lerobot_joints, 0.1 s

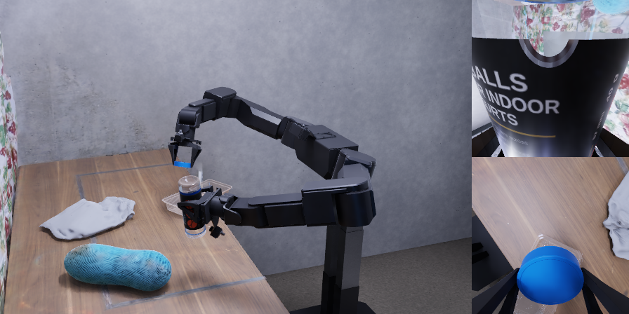R joints -110 52 100 -98 -101 12 72, 576 -201 210, 24 29 -93, 85 -53 6, 64. L joints 105 -58 -115 96 -77 11 -11, 664 201 251, 71 -71 1, 70 70 -15, 60. Torso joints 100. Base. Camera 988 1549 888, -31 -89 -34, -94 33 0
{"right_j1.pos": -110.5, "right_j2.pos": 51.6, "right_j3.pos": 100.0, "right_j4.pos": -97.9, "right_j5.pos": -100.9, "right_j6.pos": 12.4, "right_j7.pos": 71.9, "right_grip.pos": 64, "left_j1.pos": 105.5, "left_j2.pos": -58.2, "left_j3.pos": -114.9, "left_j4.pos": 95.8, "left_j5.pos": -76.7, "left_j6.pos": 11.3, "left_j7.pos": -11.4, "left_grip.pos": 60, "t1.pos": 100.0, "forward.pos": 0.0, "left.pos": 0.0, "turn_left.pos": 0.0}

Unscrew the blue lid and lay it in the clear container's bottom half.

{"right_j1.pos": -110.9, "right_j2.pos": 51.8, "right_j3.pos": 101.0, "right_j4.pos": -99.8, "right_j5.pos": -103.1, "right_j6.pos": 3.2, "right_j7.pos": 73.6, "right_grip.pos": 24, "left_j1.pos": 106.2, "left_j2.pos": -59.7, "left_j3.pos": -115.4, "left_j4.pos": 95.8, "left_j5.pos": -84.6, "left_j6.pos": 12.6, "left_j7.pos": -11.4, "left_grip.pos": 19, "t1.pos": 100.0, "forward.pos": 0.0, "left.pos": 0.0, "turn_left.pos": 0.0}
